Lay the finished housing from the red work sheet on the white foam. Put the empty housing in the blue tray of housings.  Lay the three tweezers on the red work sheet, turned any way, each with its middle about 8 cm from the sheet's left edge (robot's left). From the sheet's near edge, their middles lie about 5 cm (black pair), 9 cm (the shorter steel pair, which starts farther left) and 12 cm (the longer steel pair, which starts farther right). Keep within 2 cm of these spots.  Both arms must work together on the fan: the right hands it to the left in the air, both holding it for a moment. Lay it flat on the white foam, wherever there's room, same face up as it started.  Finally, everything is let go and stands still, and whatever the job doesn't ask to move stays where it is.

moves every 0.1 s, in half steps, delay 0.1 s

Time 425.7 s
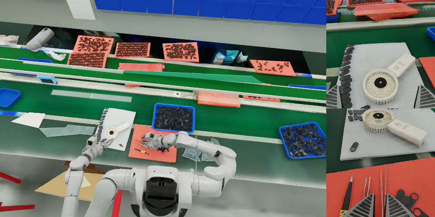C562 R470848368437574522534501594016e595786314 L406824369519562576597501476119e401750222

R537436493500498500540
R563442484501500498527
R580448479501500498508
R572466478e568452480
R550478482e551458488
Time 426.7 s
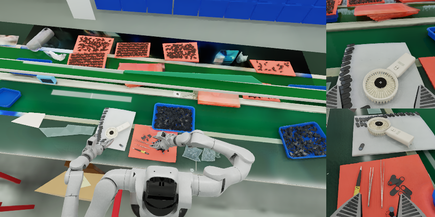C562 R489831363437574522533500594059e613773310 L406824369519562576597501476119e401750222

R510488497
R510488497
R508488496
R508488496
R505490496
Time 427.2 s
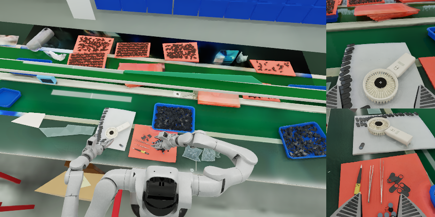C562 R492829362437574522533500594059e615771309 L406824369519562576597501476119e401750222

R502492497
R500494497e504490505
R497494498
R498494499
R499494502
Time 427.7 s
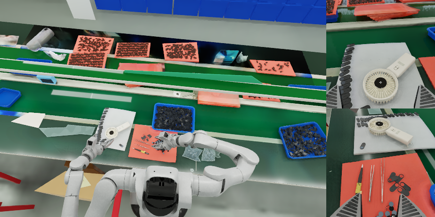C562 R492828361437574522533501594059e616769308 L406824369519562576597501476119e401750222

R499496502
hold
hold
hold
hold
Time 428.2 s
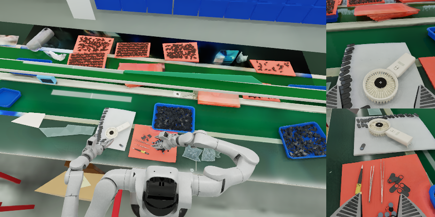C562 R492828362437574522533500594059e616769309 L406824369519562576597501476119e401750222

hold
hold
hold
hold
hold
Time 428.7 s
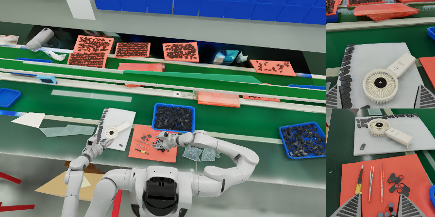C562 R492828362437574522533500594059e616769309 L406824369519562576597501476119e401750222

hold
hold
hold
hold
hold
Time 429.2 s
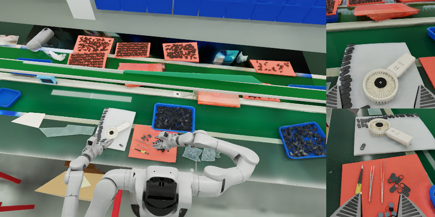C562 R492828362437574522533500594059e616769309 L406824369519562576597501476119e401750222

done
